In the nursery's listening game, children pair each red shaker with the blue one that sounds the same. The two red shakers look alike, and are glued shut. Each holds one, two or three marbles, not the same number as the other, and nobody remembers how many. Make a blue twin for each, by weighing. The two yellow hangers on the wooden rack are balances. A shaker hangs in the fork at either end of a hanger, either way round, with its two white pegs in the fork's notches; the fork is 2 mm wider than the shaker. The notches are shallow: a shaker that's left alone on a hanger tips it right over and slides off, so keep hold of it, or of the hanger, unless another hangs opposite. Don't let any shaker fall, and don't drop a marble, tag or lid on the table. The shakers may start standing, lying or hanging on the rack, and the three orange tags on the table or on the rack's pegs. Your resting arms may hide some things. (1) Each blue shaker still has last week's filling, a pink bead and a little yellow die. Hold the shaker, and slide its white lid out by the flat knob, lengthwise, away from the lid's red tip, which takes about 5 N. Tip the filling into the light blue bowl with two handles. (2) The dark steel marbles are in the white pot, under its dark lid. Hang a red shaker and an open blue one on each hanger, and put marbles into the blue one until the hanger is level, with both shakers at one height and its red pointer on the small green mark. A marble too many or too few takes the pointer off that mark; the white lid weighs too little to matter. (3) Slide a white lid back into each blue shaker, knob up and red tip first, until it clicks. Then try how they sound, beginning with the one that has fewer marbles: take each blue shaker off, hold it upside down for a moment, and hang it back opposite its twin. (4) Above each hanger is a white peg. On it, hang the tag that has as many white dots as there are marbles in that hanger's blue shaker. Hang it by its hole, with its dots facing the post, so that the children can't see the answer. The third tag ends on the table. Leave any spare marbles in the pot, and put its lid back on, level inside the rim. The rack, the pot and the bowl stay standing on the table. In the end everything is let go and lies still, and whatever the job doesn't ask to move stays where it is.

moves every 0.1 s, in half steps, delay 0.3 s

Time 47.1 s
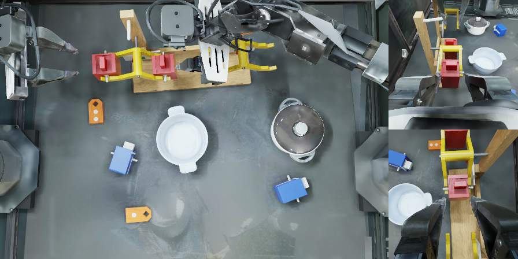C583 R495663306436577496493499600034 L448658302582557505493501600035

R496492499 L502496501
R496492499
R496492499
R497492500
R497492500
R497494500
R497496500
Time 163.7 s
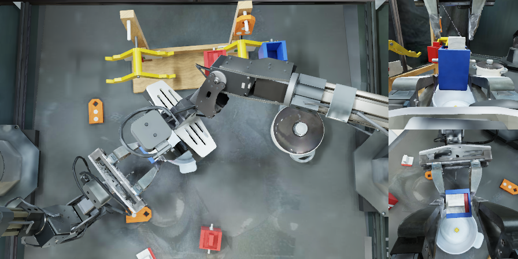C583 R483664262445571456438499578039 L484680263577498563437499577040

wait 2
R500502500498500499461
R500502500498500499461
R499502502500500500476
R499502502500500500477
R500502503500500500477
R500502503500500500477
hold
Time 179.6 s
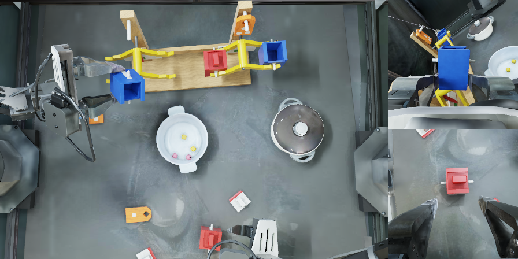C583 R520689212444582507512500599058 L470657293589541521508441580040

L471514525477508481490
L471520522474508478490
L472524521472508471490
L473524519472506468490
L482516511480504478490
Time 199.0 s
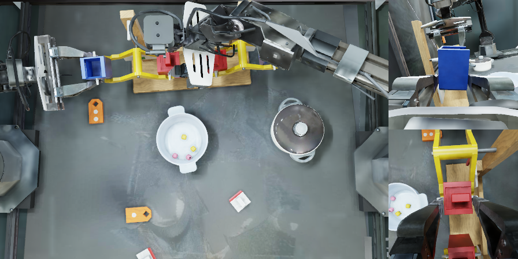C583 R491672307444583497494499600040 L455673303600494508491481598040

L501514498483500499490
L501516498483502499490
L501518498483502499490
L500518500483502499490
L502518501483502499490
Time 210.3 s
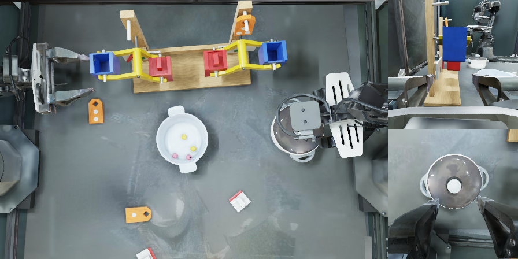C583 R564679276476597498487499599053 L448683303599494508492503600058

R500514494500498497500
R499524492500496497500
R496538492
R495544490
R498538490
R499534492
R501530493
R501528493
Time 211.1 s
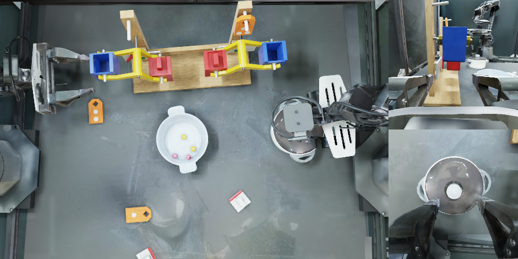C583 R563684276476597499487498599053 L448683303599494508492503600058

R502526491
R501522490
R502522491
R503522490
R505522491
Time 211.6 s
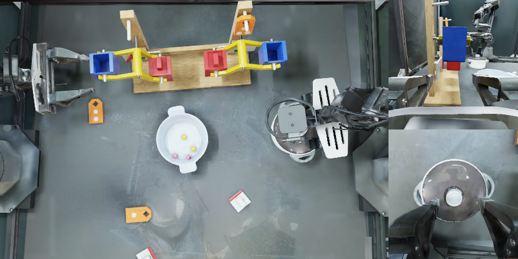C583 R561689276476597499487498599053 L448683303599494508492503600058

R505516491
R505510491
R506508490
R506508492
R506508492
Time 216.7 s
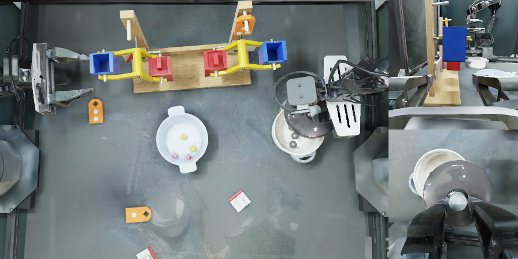C583 R566682283480598491492508599025 L448683303599494508492503600058

R530516576511506499490
R532516574511504499490
R536520572511502499490
R537524568510500498490
R535534561506494500490
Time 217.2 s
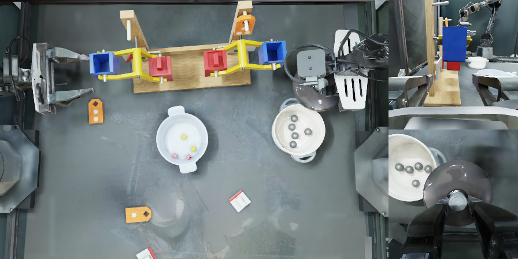C583 R572686299480598500497499600025 L448683303599494508492503600058

R533538554502490501490
R521526537
R510524519495492503490
R502528510491486508490
R502532507492490506490
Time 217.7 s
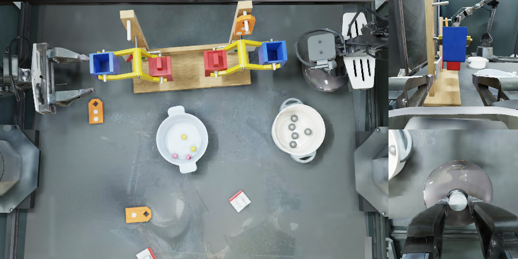C583 R580693311481598503491496600025 L448683303599494508492503600058

R502532510
R500520506
R502520501
R503522500
R504524498
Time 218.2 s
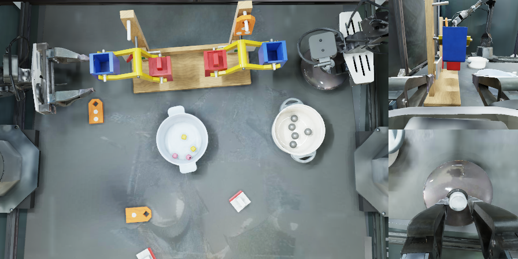C583 R581699313478598497484499599025 L448683303599494508492503600058

R504518498
R503516497
R503516497
R504518495
R504516495
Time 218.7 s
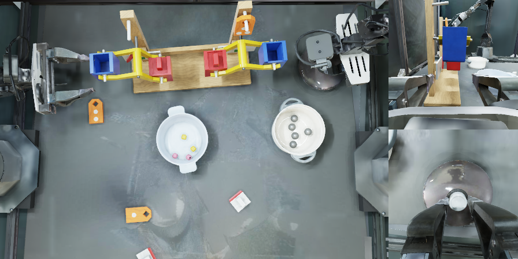C583 R580702313478598498484499599025 L448683303599494508492503600058

R504512495
R503508497
R503504497
R503504497
R503504497
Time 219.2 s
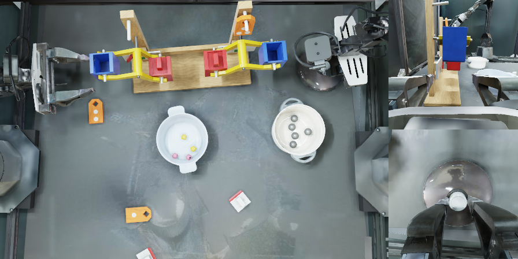C583 R580705313478598498485499599025 L448683303599494508492503600058

R504504495
R504504495
R504504495
R503502497
R503502497
hold
R503502497
hold
hold
R503502497
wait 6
R502500501500502500519
R502500501500500500519
R502500501500500500516
hold
hold
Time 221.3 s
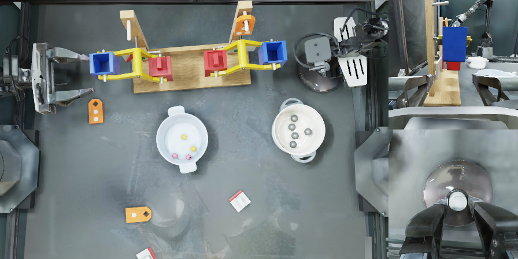C583 R581705313478598497485499599034 L448683303599494508492503600058

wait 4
R502492501
R504484501
R506466502
R509452508
R508442512
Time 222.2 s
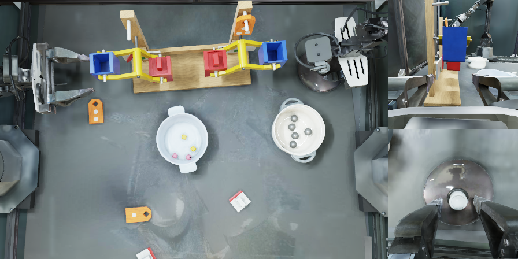C583 R581705312478598496485500599043 L448683303599494508492503600058

R510440513
R494446498504508498481
R480454486502512494481
R463462469501514493490
R452464457500518494500
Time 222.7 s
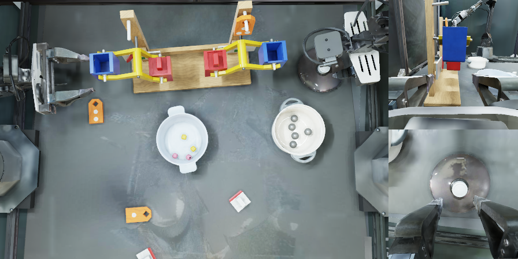C583 R583697312479598495485501599040 L448683303599494508492503600058

R449466452500522497500
R453470447498524499500
R458476441496524499500
R461480438496524499500
R463484435497526497500
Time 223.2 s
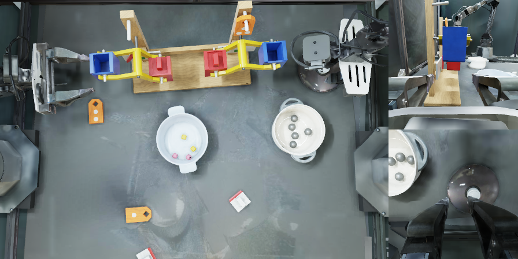C583 R576690303482598496502504600026 L448683303599494508492503600058

R466486432495528496500
R470488430494528495500
R474490431495530493500
R479494432498530490500
R484496439499526489500
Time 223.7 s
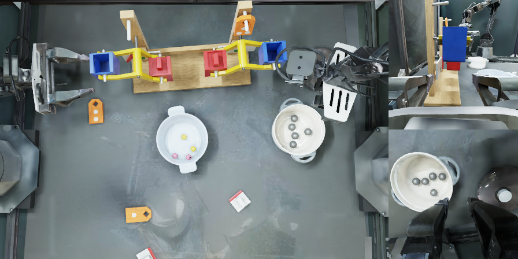C583 R569687290484599495523509597025 L448683303599494508492503600058

R489498457501518493500
R492502467503516490500
R493504471505518488500
R494506474505512488500
R494508485508510488500
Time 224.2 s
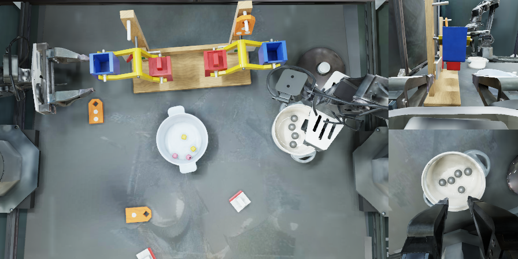C583 R564686276490599495547509588025 L448683303599494508492503600058

R494508492509510487500
R490510497508506491500
R489510501505500497500
R488510505
R489510504
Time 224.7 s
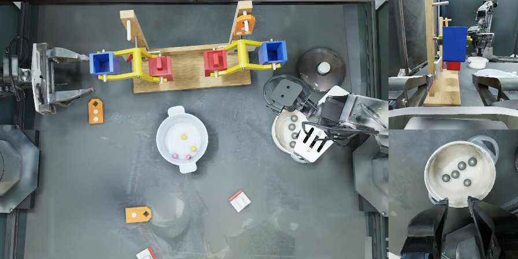C583 R565688271500600498557502582025 L448683303599494508492503600058

R490512502
R493508502
R496506502
R497502500
hold
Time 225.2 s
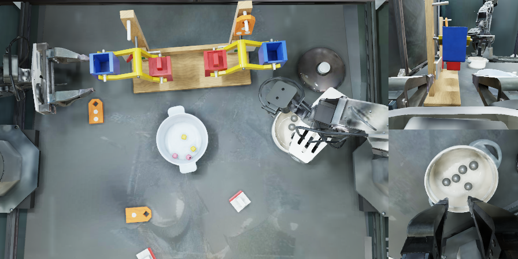C583 R563691271501600499557500582025 L448683303599494508492503600058

hold
hold
hold
hold
hold
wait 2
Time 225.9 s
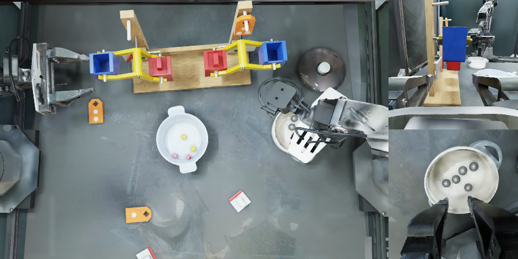C583 R563691271501600500557499582025 L448683303599494508492503600058

hold
R498500499499506502500
R497498497497512500500
R495498496497522500500
R496498499497530500500
R496498502499536502500
R497496503500540500500
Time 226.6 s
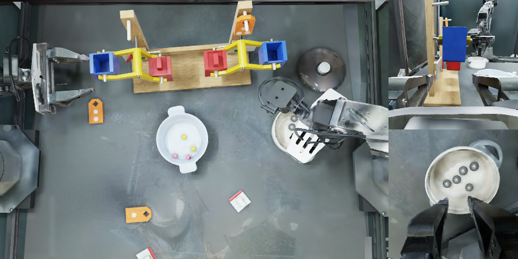C583 R563692271502600499561499579025 L448683303599494508492503600058

R496496505500544500500
R498496506500544500500
R498498506502544501500
R498496509502544501500
R499498507502540501500
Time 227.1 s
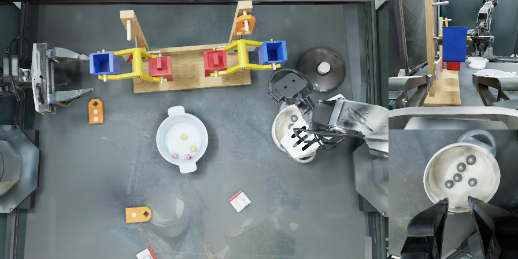C583 R563692270502600498579499561025 L448683303599494508492503600058

R501498508502538501500
R501498508503532500500
R502500507503526500500
R502514507503514500500
R502528507
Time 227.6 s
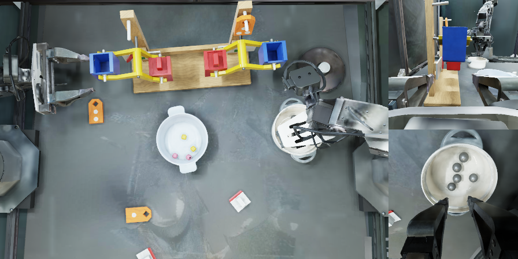C583 R562692270502600498596499529025 L448683303599494508492503600058

R505538504
R503542503
R504544501
R506544502
R503528503
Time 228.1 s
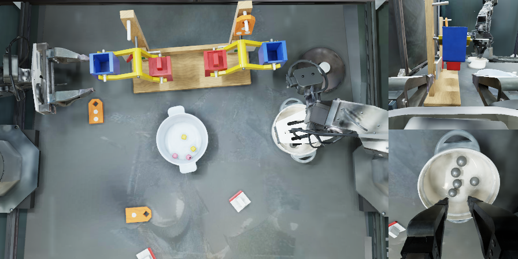C583 R562697271502600500598498521025 L448683303599494508492503600058

R504524501
R504524501
R504524501
R504520501
R504516501
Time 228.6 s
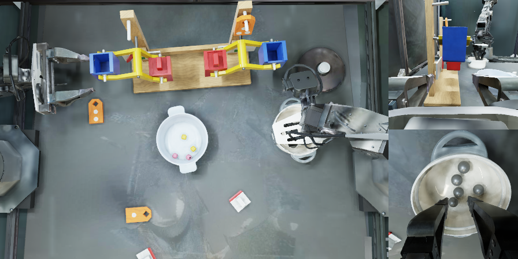C583 R562704271502600500598498521025 L448683303599494508492503600058

R504516501
R504514501
R504514501
R504516501
R504512501
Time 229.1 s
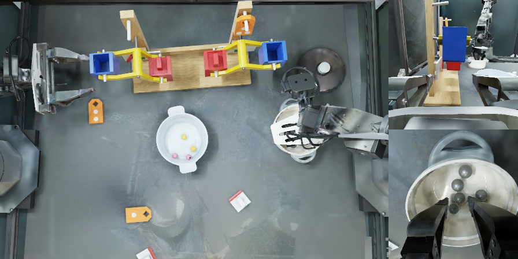C583 R562708271502600500598498521025 L448683303599494508492503600058

R506506500
R506502500
R504502501
R504502501
R506502500
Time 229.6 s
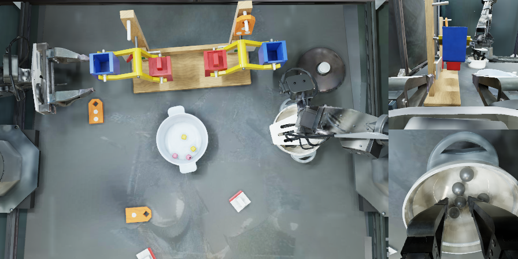C583 R562710271502600500598498520025 L448683303599494508492503600058

R504500501
R504500501
R504500501
R504500501
R504500501
R504500501
R504500501
hold
R503500500500500500474
R502500501500500500474
R503500500500500500483
R503500500500500500483
R500500500500500500483
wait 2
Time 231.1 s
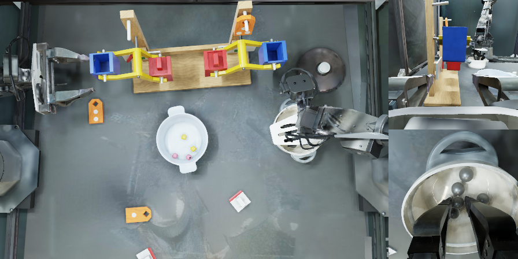C583 R562710271502600500598498521017 L448683303599494508492503600058

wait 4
R500490500
R500482500
R500468500
R496454502
R492442504
R489434504
R488430505
R486428504
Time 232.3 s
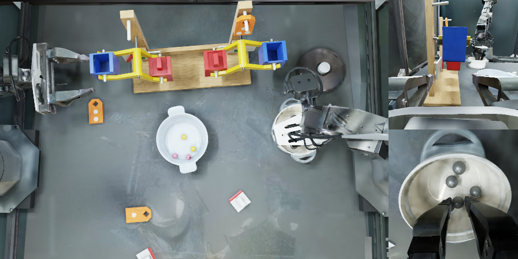C583 R564705270504600499598496521017 L448683303599494508492503600058

R480432517505498504490
R473434532509494505490
R469434542513494503490
R468434547513494503490
R468432547513494503490
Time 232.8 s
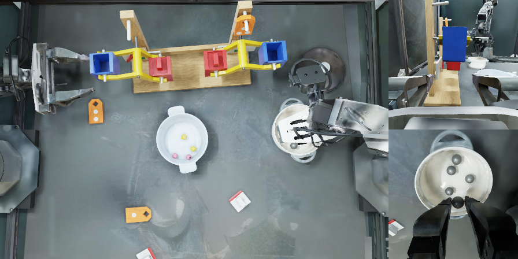C583 R563692272504600500598496521017 L448683303599494508492503600058

R470434548515496504490
R471436549515496504490
R470436551516496506490
R470436551516496506490
R469438552516496506490
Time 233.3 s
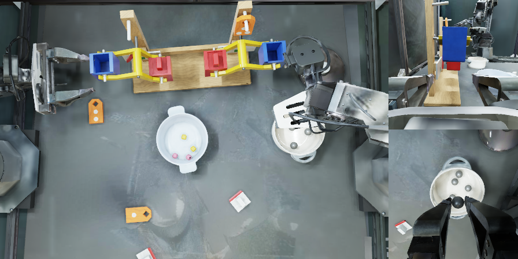C583 R558680281504599509597494524017 L448683303599494508492503600058

R468440554516496506490
R469442555516496506490
R466442555518496507490
R465444557516496509490
R464448558516496509490
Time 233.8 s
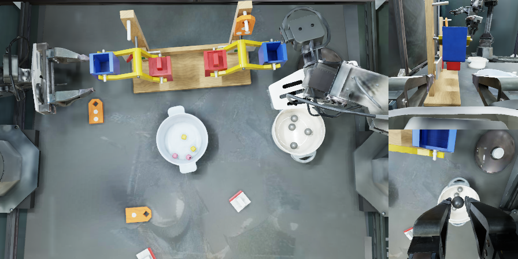C583 R553668291501598520596493526017 L448683303599494508492503600058

R463450563515498510490
R461460561512500510490
R461468559511500512490
R468474547508500509490
R478488529500506506490
